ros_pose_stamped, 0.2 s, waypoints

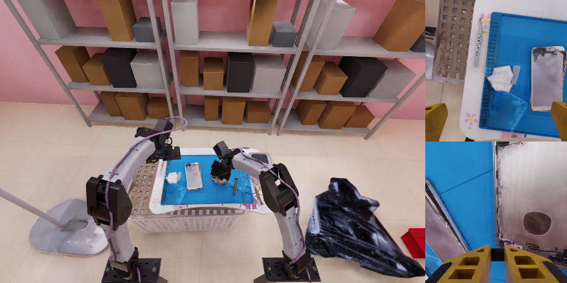R 406 -18 40, 15 35 -92, -32 -87 -38, 11. L 412 220 186, 32 5 -95, 17 -99 0, 94. Camera -103 13 897, 66 -2 -75, -1 -100 2
right_pose: {position: {x: 0.4060, y: -0.0175, z: 0.0399}, orientation: {x: -0.965, y: 0.175, z: -0.045, w: 0.190}}
right_gripper: {position: 0.0113}
left_pose: {position: {x: 0.4118, y: 0.2196, z: 0.1858}, orientation: {x: -0.983, y: -0.084, z: -0.162, w: 0.013}}
left_gripper: {position: 0.0944}

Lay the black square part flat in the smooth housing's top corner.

right_pose: {position: {x: 0.4022, y: -0.0187, z: 0.0192}, orientation: {x: -0.968, y: 0.178, z: -0.031, w: 0.176}}
right_gripper: {position: 0.0078}
left_pose: {position: {x: 0.4118, y: 0.2196, z: 0.1859}, orientation: {x: -0.983, y: -0.084, z: -0.162, w: 0.013}}
